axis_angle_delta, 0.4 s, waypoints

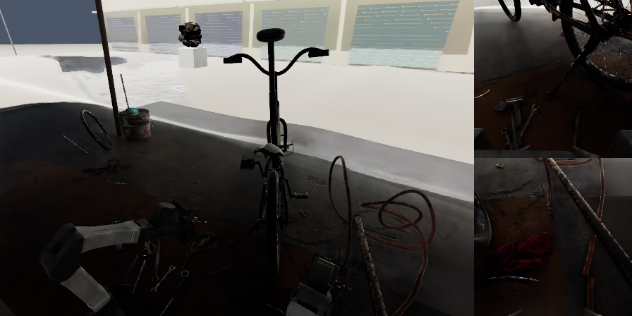R 329 -314 293, 72 -3 -70, -4 -100 1, 73. L 384 242 233, 85 -20 -49, -23 -97 1, 52. Camera -185 -366 1010, 75 49 -45, 55 -84 0

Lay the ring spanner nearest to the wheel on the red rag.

left position: 0.3 -3.2 -7.4; rotation: 0.03 0.20 -0.98 8.6; gripper: 4.7
